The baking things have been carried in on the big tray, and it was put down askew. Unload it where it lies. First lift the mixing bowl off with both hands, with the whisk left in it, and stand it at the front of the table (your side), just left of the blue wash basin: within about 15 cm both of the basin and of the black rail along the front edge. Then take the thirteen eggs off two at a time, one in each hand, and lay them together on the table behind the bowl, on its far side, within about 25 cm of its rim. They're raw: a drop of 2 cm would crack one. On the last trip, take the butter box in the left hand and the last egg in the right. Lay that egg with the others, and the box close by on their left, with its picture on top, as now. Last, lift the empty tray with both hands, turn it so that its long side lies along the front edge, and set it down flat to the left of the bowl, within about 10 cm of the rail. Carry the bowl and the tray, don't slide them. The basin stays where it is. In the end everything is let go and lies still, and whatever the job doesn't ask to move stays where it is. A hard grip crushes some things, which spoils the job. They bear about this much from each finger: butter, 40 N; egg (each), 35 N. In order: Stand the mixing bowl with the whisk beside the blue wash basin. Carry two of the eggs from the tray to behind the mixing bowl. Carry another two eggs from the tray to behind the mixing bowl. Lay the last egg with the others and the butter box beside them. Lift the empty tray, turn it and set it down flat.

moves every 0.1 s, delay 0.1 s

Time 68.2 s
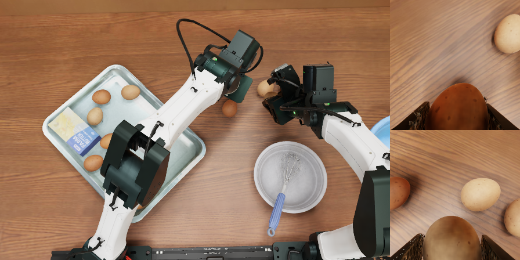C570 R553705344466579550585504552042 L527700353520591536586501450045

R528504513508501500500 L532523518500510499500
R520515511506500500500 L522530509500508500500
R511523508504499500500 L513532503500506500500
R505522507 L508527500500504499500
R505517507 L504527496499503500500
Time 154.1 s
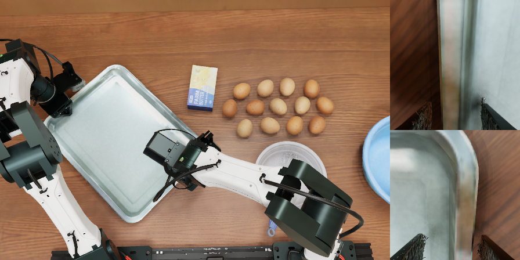C570 R493720300491598520570521431042 L406721344509600501571494430042

R508506498498500498493 L503499504501500500493
R508506498498500498493 L504499504501500500493
R507505498498500498486 L504499504501500500486
R506504498499499499486 L503499503501500500486
R504503499499499499486 L501499502501500500486
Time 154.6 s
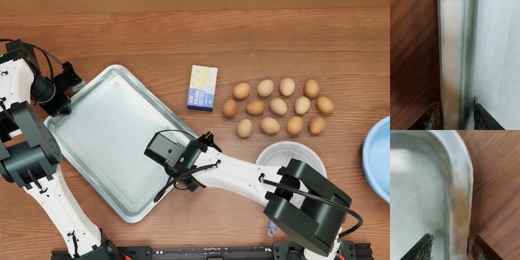C570 R494721300492598520570519431027 L406721345509600501571495430027

R503501500499499500487 L502499502500500500486
R500499502500499500489 L502499501500500500489
R501499501500499500491 L501499502501500500490
R500499501500499500495 L501499502501500500494
R500499501500499500495 L501500502501500500494
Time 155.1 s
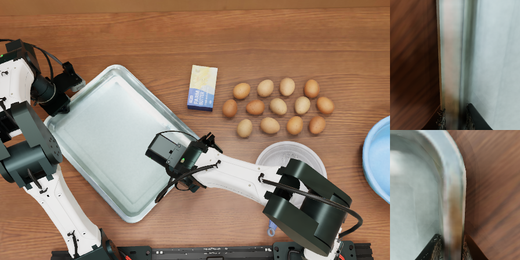C570 R494722299493598519570519431015 L406721344509600501571494430017

R500499501500499500495 L501500502501500500493
hold
hold
hold
R494491503501499503490 L497493507503500501490
R487483506503499506490 L493487512506500502490
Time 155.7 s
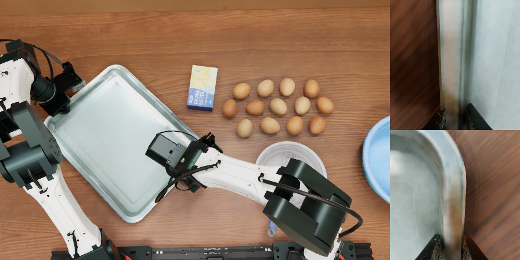C570 R494722299493598519570519431015 L406721344509600501571494430017

R487466507504499506490 L492470513507499503490
R486449508504499506490 L491454513507499503490
R487442510505495507490 L486447501507495503490
R490445511505492508490 L481447489506491504490
R493456512505488508490 L479454476505487504490
